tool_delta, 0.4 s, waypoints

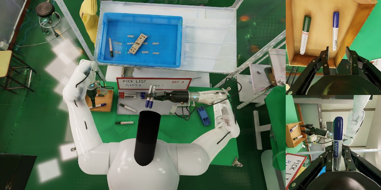R 33 871 299, -100 0 1, 0 -100 0, 17. L -366 1166 342, -17 96 -23, 29 -17 -94, 46. Camera 1247, 1 94 33, 100 -1 0

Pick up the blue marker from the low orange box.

R499501499500500500483 L492497508501495504499
